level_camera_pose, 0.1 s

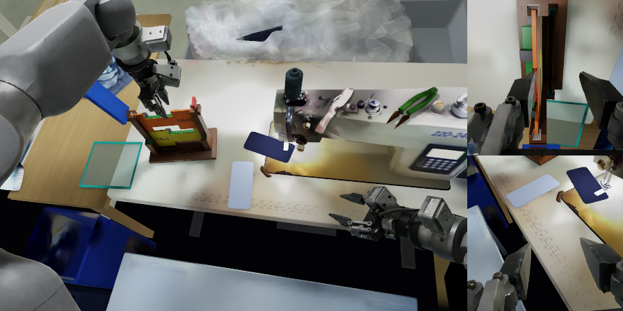R 123 716 215, -64 61 46, 58 0 81, 51. L -280 626 466, 0 100 0, -1 0 -100, 43. Camera 870, -15 88 45, 99 16 0
R531679304436561546558500581051 L430657367500600500499500400043

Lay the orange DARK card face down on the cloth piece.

R531679304436561546558500581050 L430656367500600501499501400044
